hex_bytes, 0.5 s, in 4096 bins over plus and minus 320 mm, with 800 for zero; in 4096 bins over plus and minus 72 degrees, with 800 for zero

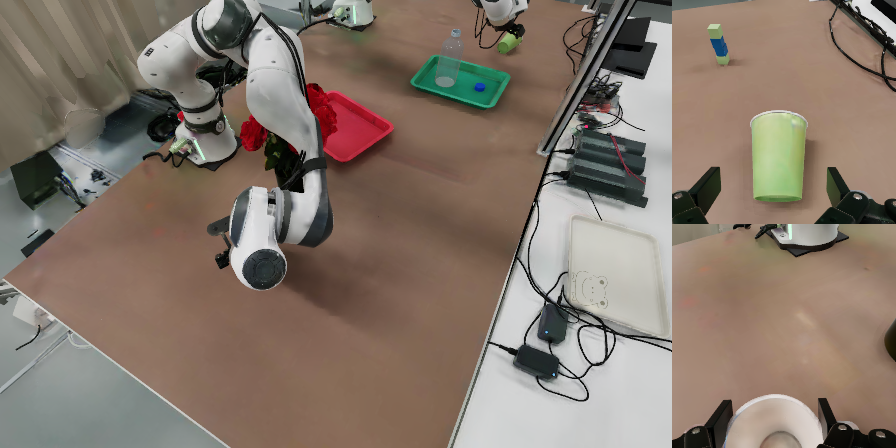R -254 769 513, -36 71 61, 86 -1 51, 72. L 698 767 1556, 52 66 53, 71 0 -70, 88. Camera 856, -2 80 60, 100 2 0

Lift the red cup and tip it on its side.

88D85E7228437C57BE327800800800800800800007
